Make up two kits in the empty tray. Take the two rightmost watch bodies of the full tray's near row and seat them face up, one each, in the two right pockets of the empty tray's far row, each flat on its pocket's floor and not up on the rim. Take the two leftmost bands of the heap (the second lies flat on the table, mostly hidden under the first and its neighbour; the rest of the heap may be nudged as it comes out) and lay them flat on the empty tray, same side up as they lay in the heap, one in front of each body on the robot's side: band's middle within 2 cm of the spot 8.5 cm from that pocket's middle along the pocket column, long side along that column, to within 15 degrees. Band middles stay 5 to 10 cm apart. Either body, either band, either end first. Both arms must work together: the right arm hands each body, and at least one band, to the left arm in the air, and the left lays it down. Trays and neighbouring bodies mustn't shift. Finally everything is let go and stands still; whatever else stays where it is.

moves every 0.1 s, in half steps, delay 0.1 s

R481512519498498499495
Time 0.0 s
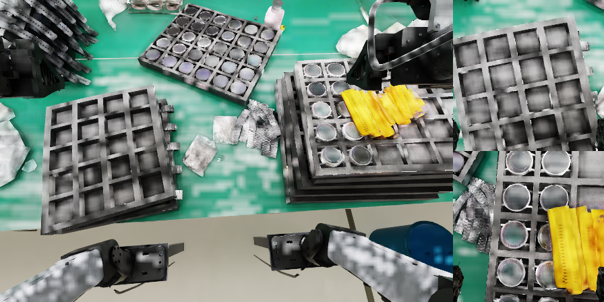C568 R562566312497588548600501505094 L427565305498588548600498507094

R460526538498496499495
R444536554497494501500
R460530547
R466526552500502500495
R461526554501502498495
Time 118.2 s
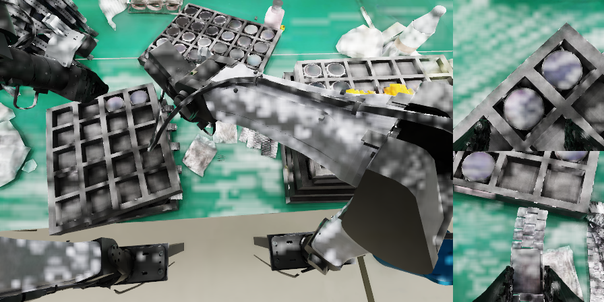C568 R491611332514577563598497481023 L424600332525584548589499455049

R406474485499470506500 L452462437515518490500
R415472490502476510500 L465466446513516493500
R414474491502476510500 L471462447514518494500
R412478492502476510500 L469456448517520493500
R398480492503474511500 L457448444520520492500
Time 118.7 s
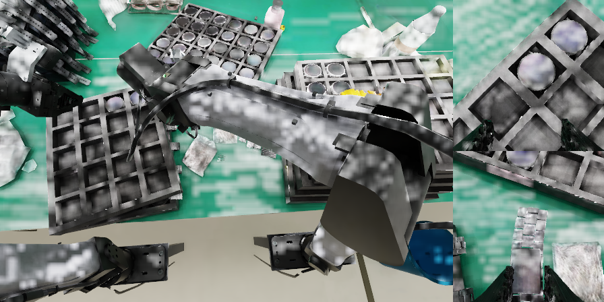C568 R479609331506577564600497494023 L414598323532581549588495452048

R414480491502478513500 L464452456518516496500
R413478490502476513500 L493468474513516496500
R405474496504476513500 L516486486506516497500
R394472496505474516500 L522492493505514496500
R407474492503476515500 L515492497504510497500
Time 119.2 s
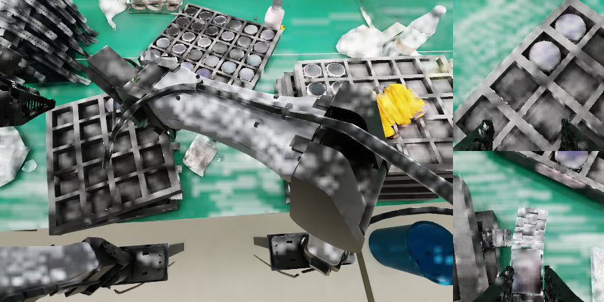C568 R464609329497576565600498506023 L407593318534577554586498449048

R417476490503478515500 L513492498504508497500
R425472497503480515500 L510492498504506497500
R426470500505482516500 L510492498504506497500
R431472498505484516500 L509494500504506497500
R437474494503486515500 L509494500504506497500
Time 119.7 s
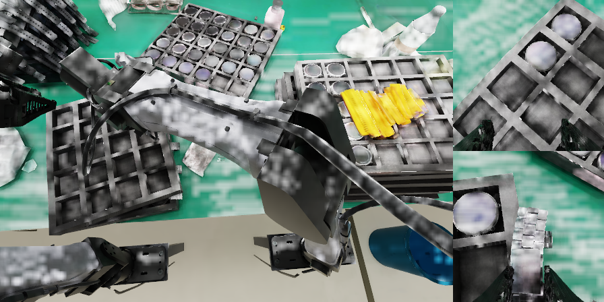C568 R454610328491576564599499515023 L407593318535577554586497448048

R444472495503486515500 L509494500503506499500
R447472497503488515500 L509494500503506499500
R450472496503488515500 L507492499503506499500
R450472496503488515500 L507492499503506499500
R451474495503488515500 L507494499503506499500
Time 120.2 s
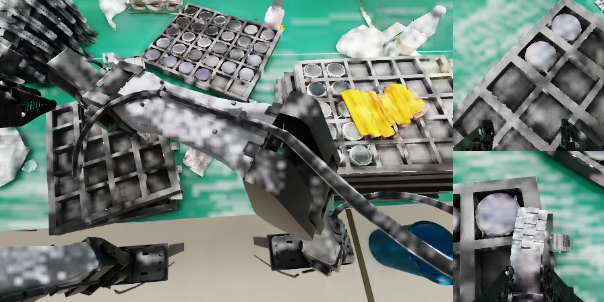C568 R449609328488576564598500519023 L407593318535577554586497448048

R455474495504488513500 L508496497503506499500
R461474498503490515500 L508496497504504497500
R464472499503492515500 L508496497
R466472500503494515500 L510496498504506497500
R466470500503494515500 L510496498504506497500
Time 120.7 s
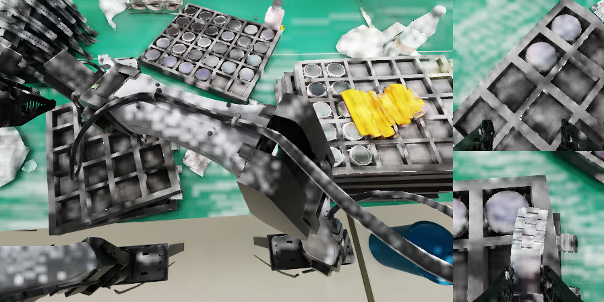C568 R448610327487576564598500521023 L407593318535577554585497448048

R466472500503494515500 L510496498503506499500
R469472499503494515500 L510496498
R471474499502494514500 L510496498
R470474498502494514500 L508496497
R470474498502494514500 L508496497
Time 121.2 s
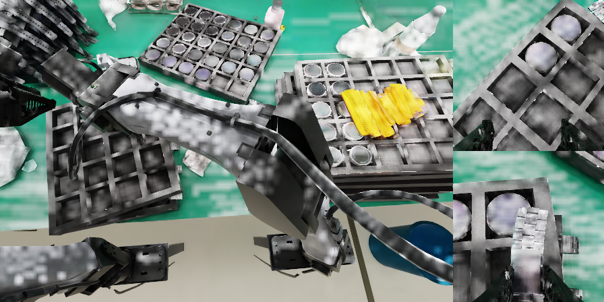C568 R447610327486575564598500521023 L407593318535577554585498448048

R470474498502494514500 L508496497
R471474499502494514500 L507496499
R471476499502494514500 L505496498
R474478498502494513500 L503498499
R476480499503494511500
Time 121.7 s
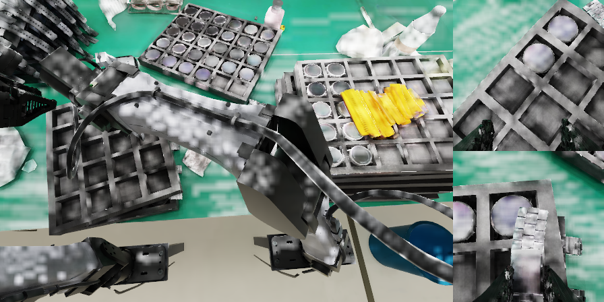C568 R446609327485575564598501521023 L408593318536576554584498446048

R478478500503496511500
R478478500503496511500
R478478500503496511500
R478478500503496511500
R478480500503496511500
R479482501503496511500
R484486501503496508500
R490488502501498507500
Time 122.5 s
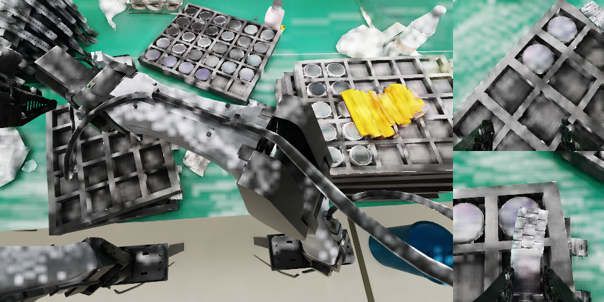C568 R445608327483575564597503523023 L408592318537576554584498446048

R492488503502498505500
R492488503502498505500
R492488503502498505500
R492502503500498504500
R492514503499498502500
R492514503
R494524503498500499500
R495528502497500496500
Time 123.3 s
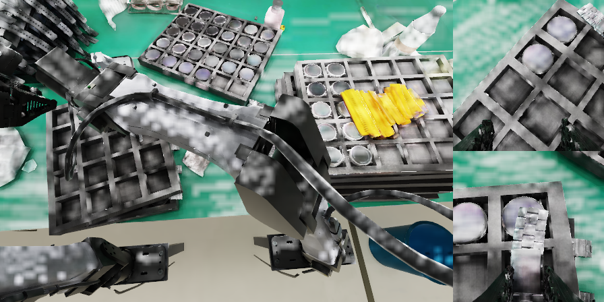C568 R444609327482575564597503523023 L408592318537576554584498446048

R495526502
R495516502
R495510502500500500500
R495510502
R495514502498500499500
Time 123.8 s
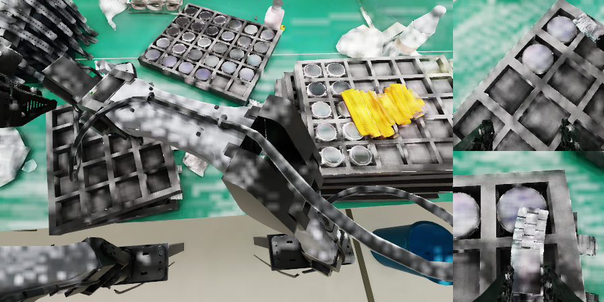C568 R444614327485577562597501523023 L408592318537576554584498446048

R495518502
R495514502
R497508501
hold
hold
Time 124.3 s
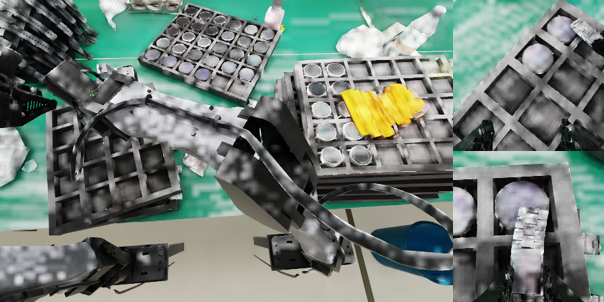C568 R444616327485577562597500523023 L408592318537576554584498446048

hold
hold
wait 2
R501504498
R504504497
R504506497
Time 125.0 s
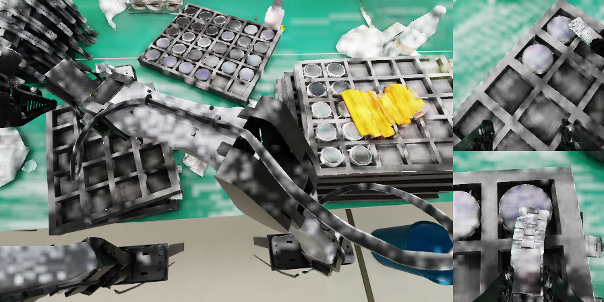C568 R443616328484577562597501523023 L408592318537576554584498446048

R504504497
R503504499
R503502499
R503506499
R504508497499500497500
R504510497
R504514497
R504514497497500496514
R504512497497500496513
R504510497497500496509
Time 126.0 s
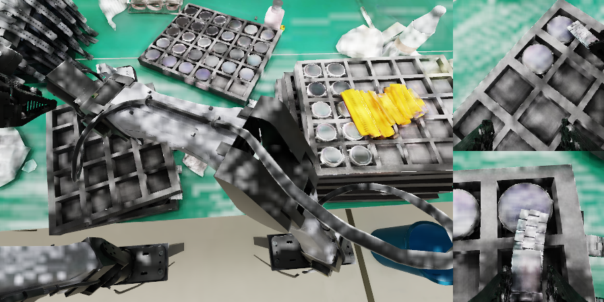C568 R443616327484577562597501523035 L408592318537576554584498446048

R504510497
R504510497
R504510497
R508466497502500505500
R511422497508500515500
R540416489509508514500
R567408483509514514500
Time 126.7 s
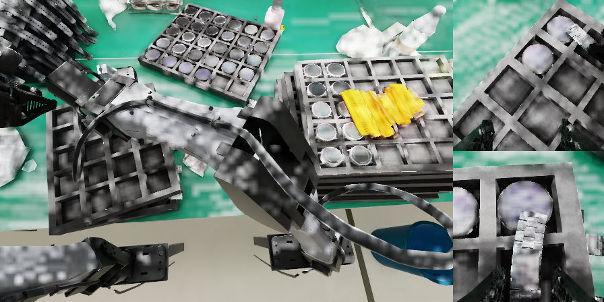C568 R445616326485577562597500523035 L408592318537576554584498446048

R575404485510520515500
R585420488511524510500
R595444491511528506500
R607466490506530501500
R609470489507532499500
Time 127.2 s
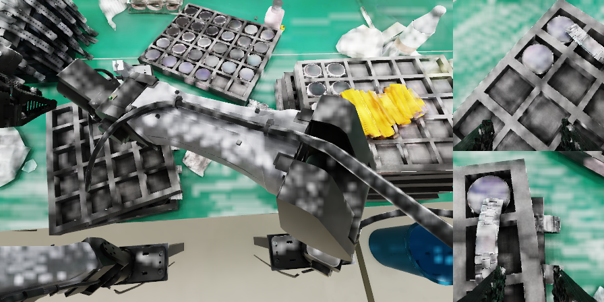C568 R458610321489576564599502515035 L408592318537576554584498446048

R609466489509532500500
R614464490509532500500
R620470491508534497500
R622476491506534497500
R622484491507534495500
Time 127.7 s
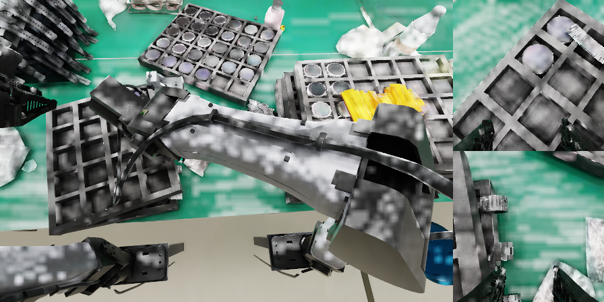C568 R474611317499576565600500501035 L408592318537576554584498446048

R618494490507532495500
R616502489508530497500
R611506490510526498500
R603512493512526502500
R590512497516524504500
